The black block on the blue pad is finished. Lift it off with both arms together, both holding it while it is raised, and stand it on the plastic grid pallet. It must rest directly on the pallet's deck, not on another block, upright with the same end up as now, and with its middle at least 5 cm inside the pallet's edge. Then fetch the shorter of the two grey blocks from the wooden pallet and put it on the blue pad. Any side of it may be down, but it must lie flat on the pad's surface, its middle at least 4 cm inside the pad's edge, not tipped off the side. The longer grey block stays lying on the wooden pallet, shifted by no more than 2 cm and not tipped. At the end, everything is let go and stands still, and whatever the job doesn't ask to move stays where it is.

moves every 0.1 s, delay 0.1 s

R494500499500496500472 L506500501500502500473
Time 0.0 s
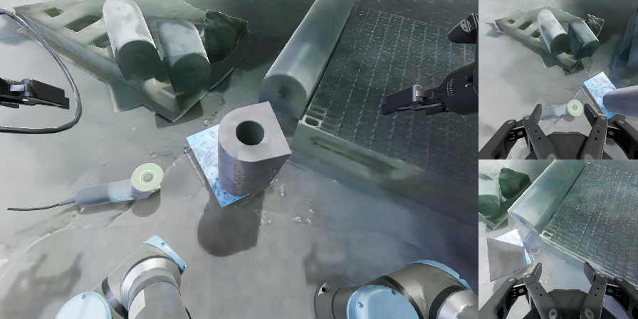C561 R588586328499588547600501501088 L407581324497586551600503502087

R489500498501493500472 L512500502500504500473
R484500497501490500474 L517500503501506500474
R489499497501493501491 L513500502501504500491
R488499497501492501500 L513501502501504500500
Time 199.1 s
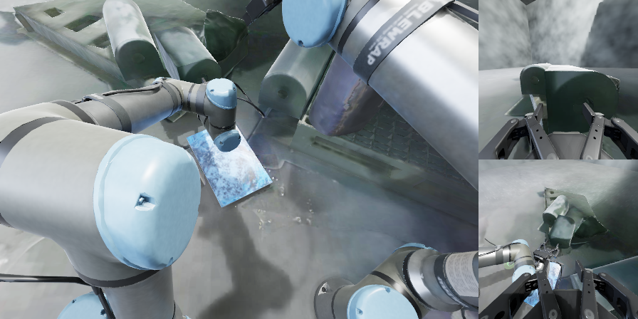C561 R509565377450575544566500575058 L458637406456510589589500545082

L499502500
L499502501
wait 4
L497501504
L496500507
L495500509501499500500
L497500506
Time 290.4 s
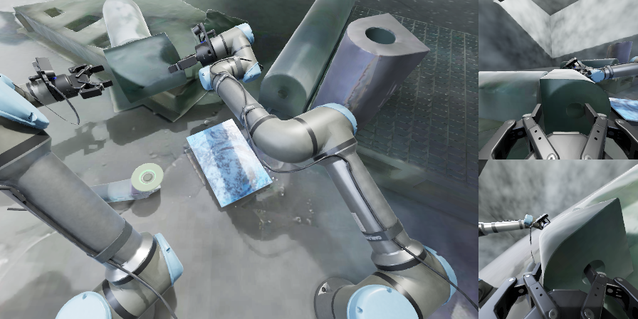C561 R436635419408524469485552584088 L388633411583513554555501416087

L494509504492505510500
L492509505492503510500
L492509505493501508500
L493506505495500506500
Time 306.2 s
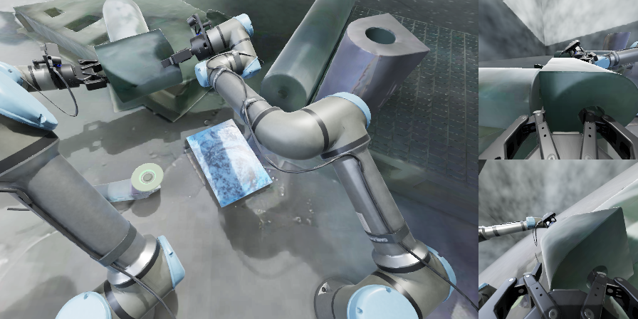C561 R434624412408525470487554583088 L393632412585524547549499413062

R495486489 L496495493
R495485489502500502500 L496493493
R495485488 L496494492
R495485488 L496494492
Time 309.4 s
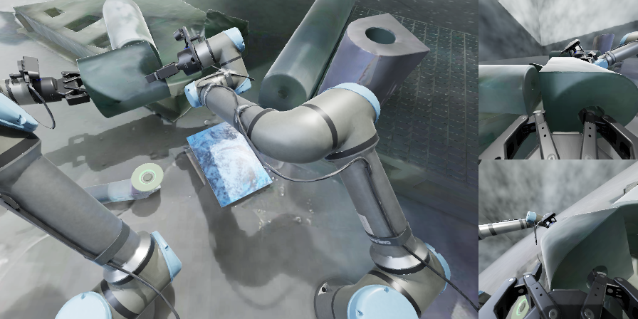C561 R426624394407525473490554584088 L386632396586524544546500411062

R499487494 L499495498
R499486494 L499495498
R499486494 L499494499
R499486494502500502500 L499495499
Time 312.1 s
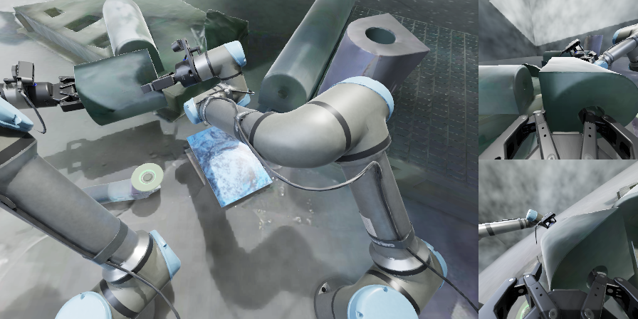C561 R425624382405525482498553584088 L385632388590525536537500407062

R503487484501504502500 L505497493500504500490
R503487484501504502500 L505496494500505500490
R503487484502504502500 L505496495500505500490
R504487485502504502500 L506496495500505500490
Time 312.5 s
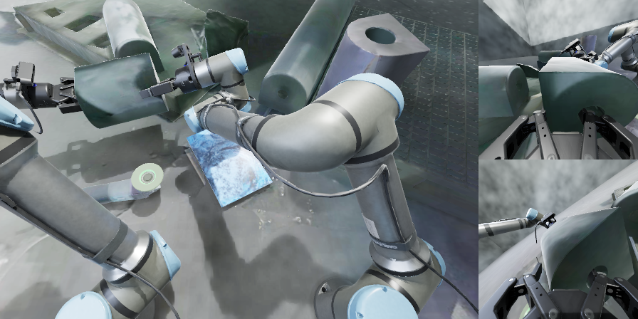C561 R426624377404525488504554584088 L387632385592524531532500405062

R505487485502504502500 L507497495500505500490
R505487486502504502500 L508497496500505500490
R505488486502505501500 L508497496500505500490
R506487487502505502500 L509497496500505500490
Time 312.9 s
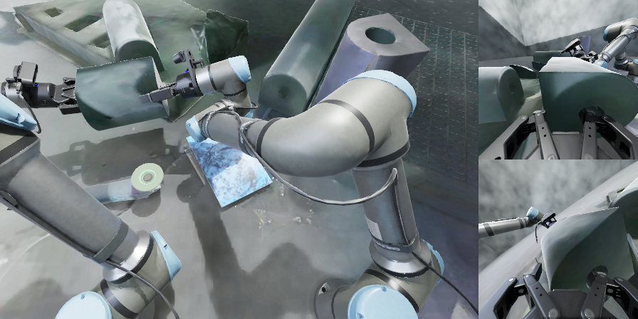C561 R428624373404526494509553584088 L389632383594524526526500404062

R506487486502504502500 L509497496500505500490
R506488487502504502500 L510497496500505500490
R506488487502504502500 L509497497500505500490
R507488487502504502500 L510497497500505500490
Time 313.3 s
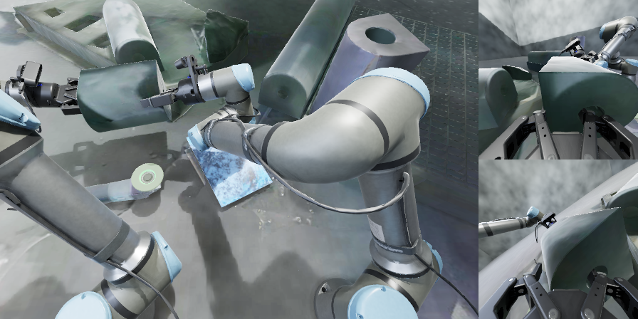C561 R430624369403526500514553583088 L392632381595524520520500402062

R507488488502504502500 L511497497500505500490
R508489488502504502500 L511497497500504500490
R508489489501504502500 L512498497500505500490
R508489489502504502500 L512498498500505500490
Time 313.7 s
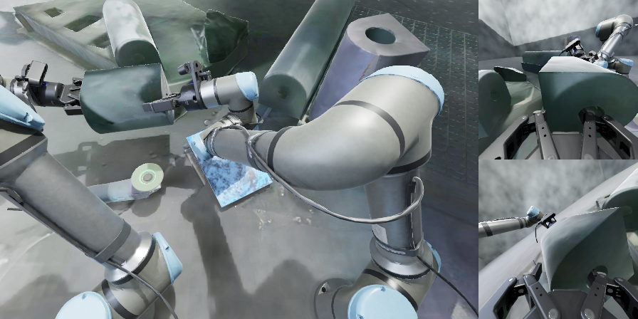C561 R433624365403525505519553583088 L396632380596524514515500401062

R508489489502504501500 L512498498500505500490
R508490490502504502500 L512498498500504500490
R509490490502504502500 L513498498500504500490
R509490491502504503500 L513498499500504501490
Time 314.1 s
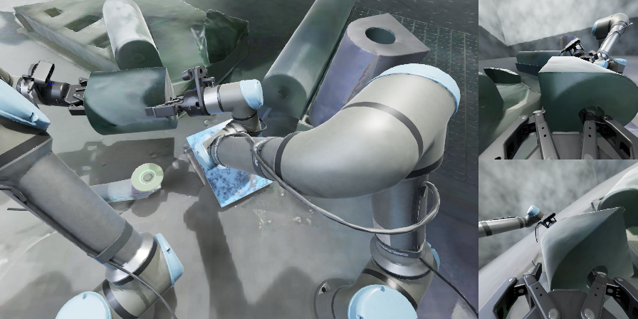C561 R436624363404526511523553581088 L400633379597525509509501400062

R509490490502504502500 L514498498500504501490
R509490491502503503500 L513498499501504501490
R508490492502503502500 L512497499501503500490
R506490494502502502500 L509496500
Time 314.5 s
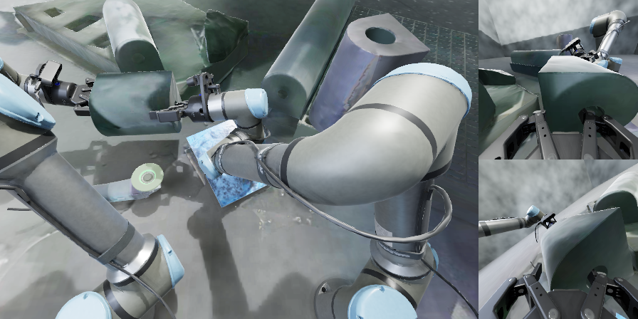C561 R440625360404525516527553580088 L404634379597525504504501400062

R505490494502502502500 L508496500500502500490
R506490494502501503500 L509496500500502501490
R506490494502501503500 L509496500500503501490
R504490496502501502500 L507497500
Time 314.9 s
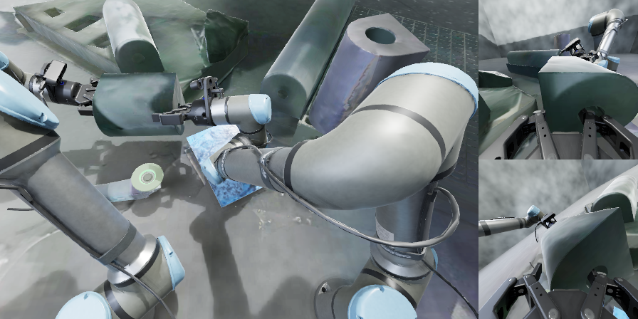C561 R442626359405525518529553580088 L406634378597526502501501400062

R504490496502501502500 L506496500
R503490496502501502500 L506497499500501500490
R504490496502501502500 L507497500
R503490496502501502500 L506496500501502500490
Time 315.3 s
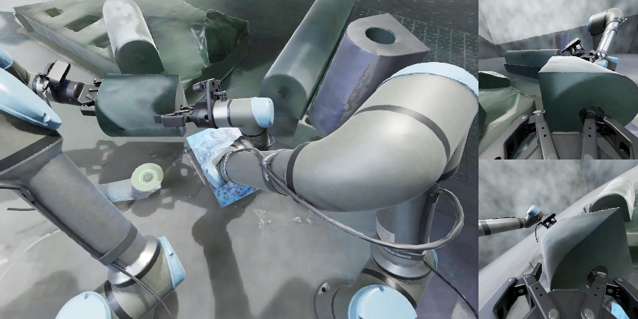C561 R443626358405524520531552580088 L408634378597526500500501400062

R503489496 L505496500
R502489496502500502500 L505496500
R502490497 L505497500
R502490498 L505497500
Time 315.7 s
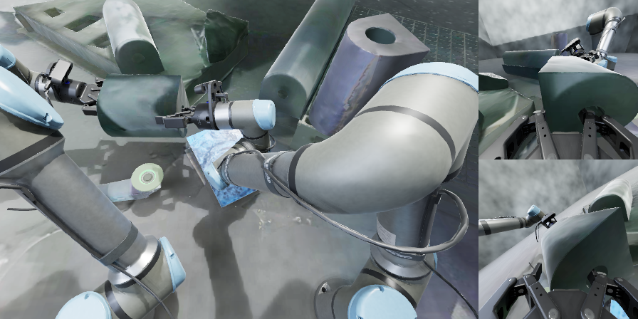C561 R444626357405525521531552579088 L410634378597526499498502400062

R502490498502500502500 L505496500500501501490
R502489497502501502500 L505496500
R502489497502501502500 L505495500
R502489497502501502500 L504495500
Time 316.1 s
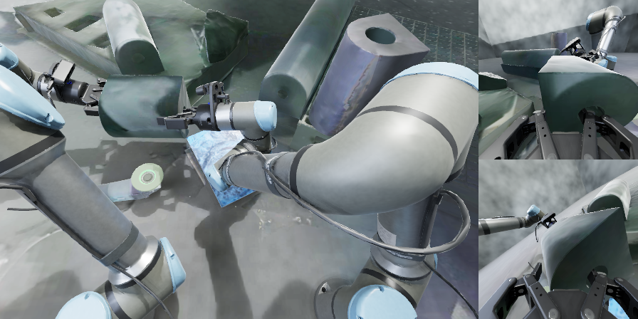C561 R445626357406525523533552579088 L411635378596526498497502400062

R502490497502500502500 L504495500
R502490497502500502500 L504496500500501500490
R501490497502500502500 L504495501
R501490498502500502500 L504495501
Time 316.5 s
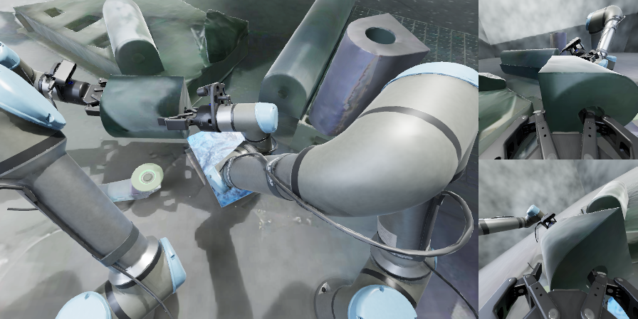C561 R446626357406524523533552579088 L412634378596527497497502400062

R501490498 L504497500
R502490497 L504497500
R502490497 L504497500
R501489498502500503500 L504496501
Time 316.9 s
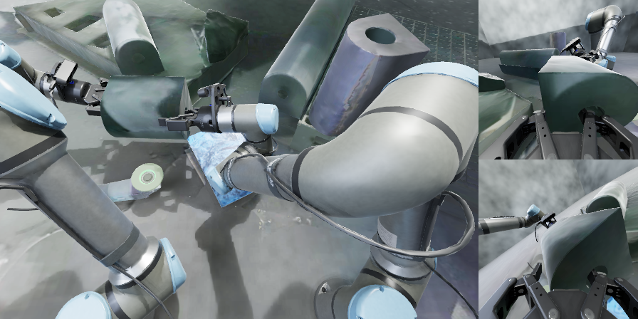C561 R447627356406524524533552579088 L412635378596526497496502400062

R500489498502500503500 L502495501
R500489499 L502495501
R499492498 L501495500
R499492498 L501495500
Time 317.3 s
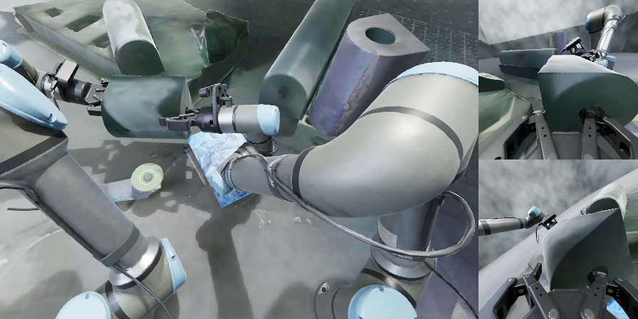C561 R447626356406523524533552579088 L413635378596526497496502400062

R499492498 L501495500
R499492498 L501495500
R499492498 L501495500
R500492498 L502495500500501500490
R501493498 L504495501
R503493497501501501500 L506496501501502500490
R505493497 L508497500
R507493496502502502500 L510498500500503501490
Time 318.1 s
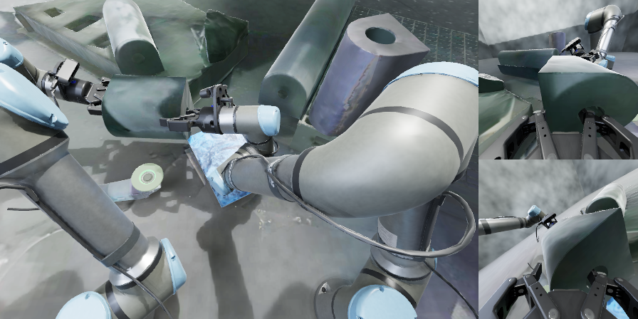C561 R448627356406524525534552578088 L414635378596526496495503400062

R508492496502502502500 L511498500
R510493496502503503500 L514497501500504501490
R510493496502503502500 L514498500501503501490
R511494495503504503500 L516497501501504501490
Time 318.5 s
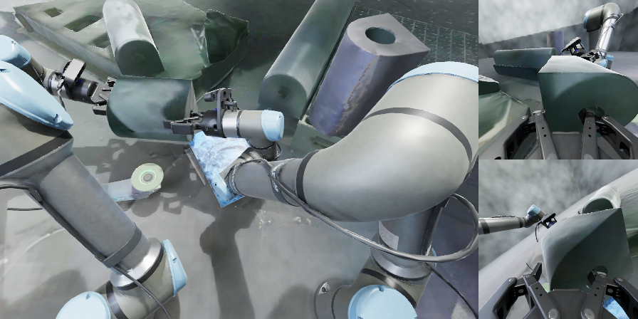C561 R451627355407523529536552578088 L418635378596527492491503400062

R512495494502504502500 L517499500500504501490
R508492495502503502500 L512497501500503501490
R508492496502502502500 L512498500500503501490
R509493496502503502500 L513498501501503501490
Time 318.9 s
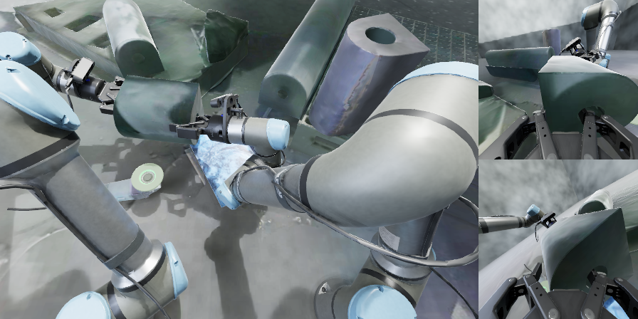C561 R454629353408523533540551576088 L422636378595529489487503401062

R509493496502502502500 L513497501501503500490
R509493495502503502500 L513497500501503500490
R509493495502503502500 L513498500500503501490
R509493496502503502500 L513498500500503501490
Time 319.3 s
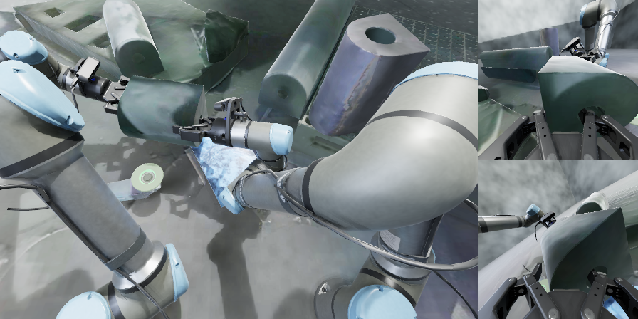C561 R458630352410522537543551575088 L427636378594529485483505402062

R508493496502502502500 L512498501500503501490
R509493496502502503500 L513498501501504501490
R509493496502502502500 L513498500500503501490
R508493496502503502500 L512498500500503501490
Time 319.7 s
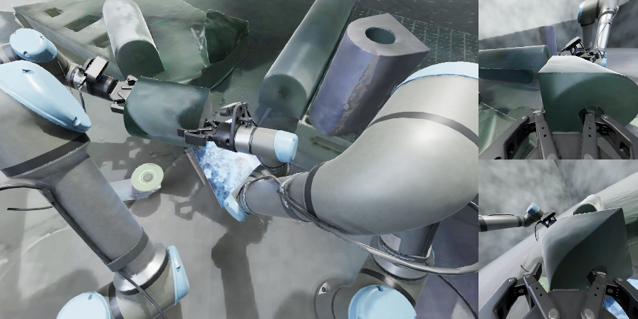C561 R462631351411521540545551574088 L431637379593531481479505402062

R509494496502503502500 L513498500500503501490
R508493496502503502500 L513497501501503501490
R509494496502503502500 L513498501501503500490
R509494496502503502500 L514498500500503500490
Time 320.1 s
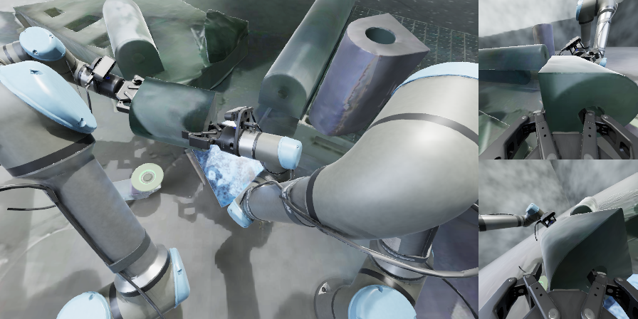C561 R464632350412521543548550572088 L435637378592531479476505403062

R509494496502502502500 L513498500500503500490
R508494496502502502500 L512498500500503501490
R509494496502503502500 L514498500501504501490
R509494496502503502500 L513498500500503501490
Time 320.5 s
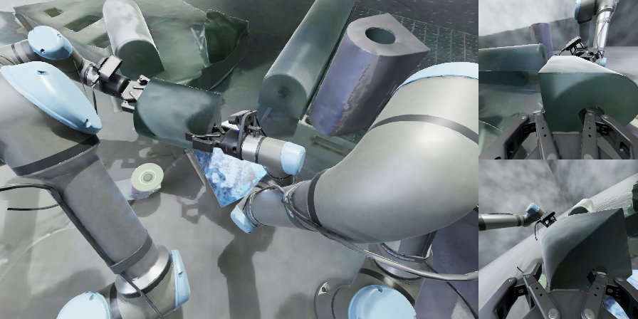C561 R468633348414521547550550571088 L440638378591532475472506404062

R508494497502503502500 L513498500500503501490
R509494496502503502500 L514498500500503501490
R508494496502503502500 L513498500501503501490
R508494496501503502500 L513499500500503501490
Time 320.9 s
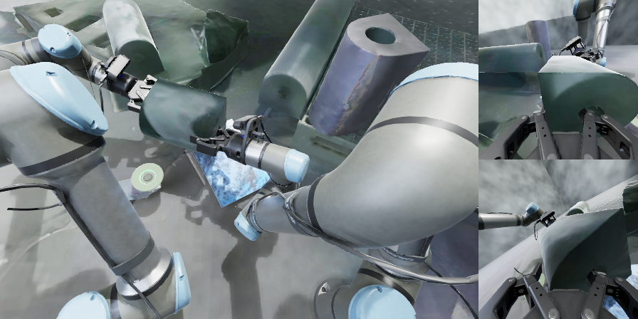C561 R471634347416520551553549569088 L444638378590533472468506405062

R509494496502503502500 L513499500500503501490
R509494496502502502500 L513498501500503501490
R508494496502502502500 L513498501501503501490
R508495496502503502500 L513498501501504501490
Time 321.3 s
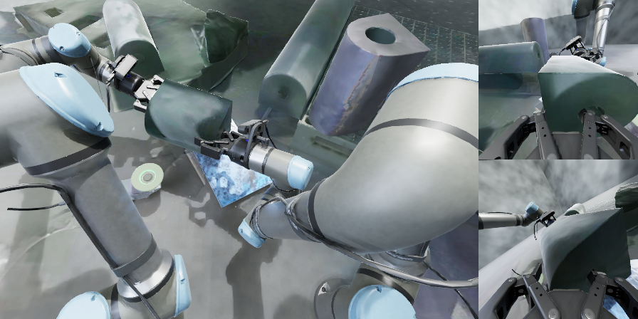C561 R474634346418520553555549568088 L448639378589534469465506407062

R508495497501503502500 L513498501501503500490
R508495497502503502500 L513498500500503500490
R509496497501503502500 L514498500500503501490
R509496497502503502500 L514498500500503501490
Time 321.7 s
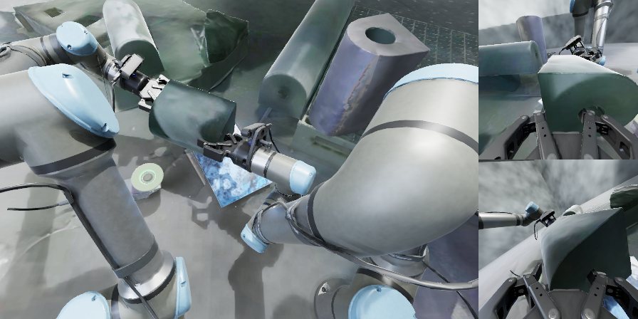C561 R478635345420519557558549565088 L453639378587535465461506408062

R508497496501503502500 L513498500501503501490
R509497496502503502500 L514499500501503501490
R508497496501503502500 L513499500500503501490
R508497497501502502500 L513499501500503501490
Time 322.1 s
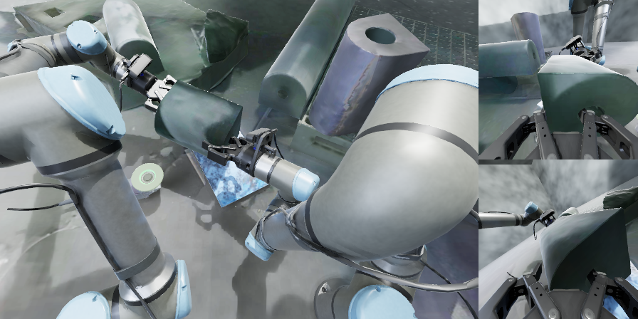C561 R481636344422518560561549563088 L458640378585536462457507410062

R508497496501502502500 L513499500500503501490
R508497497502502501500 L513498500
R508498497502503501500 L513499500500503500490
R508499496502503502500 L514500500500503500490
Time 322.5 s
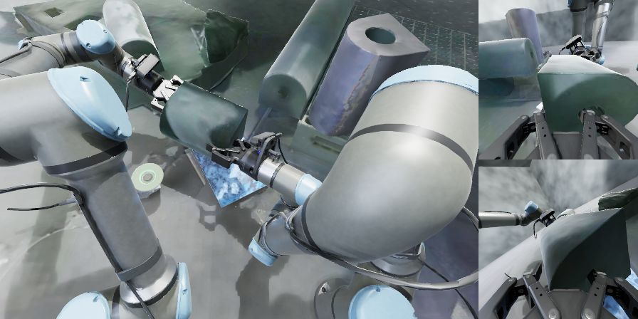C561 R484637343424518563562548561088 L461641378584537460454506411062

R508499496501503502500 L513500500501503500490
R507500496 L511500499501502501490
R507500497501502501500 L511501500501502501490
R508500497502502502500 L512501500500503501490
